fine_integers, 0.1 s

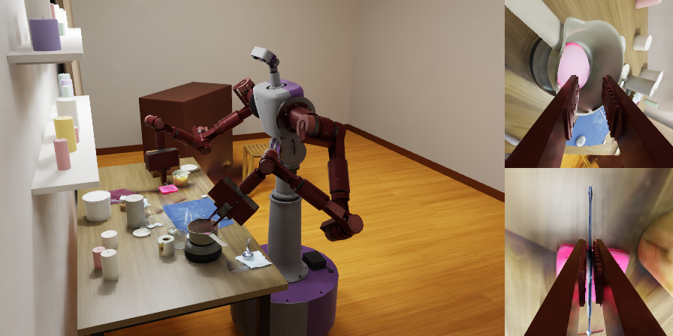R 537 -299 37, 0 0 -100, -96 -26 0, 5. L 479 431 152, 51 -41 -76, 59 -47 66, 20. Base. Head 0 57. Camera 847 1822 873, -33 -88 -34, -94 35 0
53678,-29902,3677,-24956,19049,28,479,47890,43077,15217,22197,10792,4000,2015,0,0,0,-5,9998

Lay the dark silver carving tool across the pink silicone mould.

53521,-29841,3377,-24955,19075,71,34,47869,43105,15210,22201,10785,3987,1947,0,0,0,-2,9985
